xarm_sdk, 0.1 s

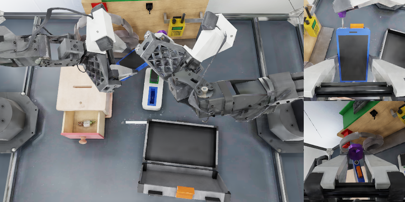R 124 -25 332, 82 35 -45, -6 -73 -68, 22. L 97 41 274, 19 -77 -61, -97 -23 -1, 52. Camera -163 -9 792, 30 -1 -96, 0 -100 1
right.set_servo_cartesian([124.0, -24.6, 332.4, -123.5, -35.2, -45.8])
right.set_gripper_position(295)
left.set_servo_cartesian([96.7, 40.6, 273.6, -179.4, -52.7, -77.2])
left.set_gripper_position(709)

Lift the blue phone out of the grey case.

right.set_servo_cartesian([133.4, -43.3, 347.0, -124.9, -35.9, -44.9])
right.set_gripper_position(89)
left.set_servo_cartesian([57.0, 40.8, 274.8, -179.5, -52.2, -79.6])
left.set_gripper_position(495)
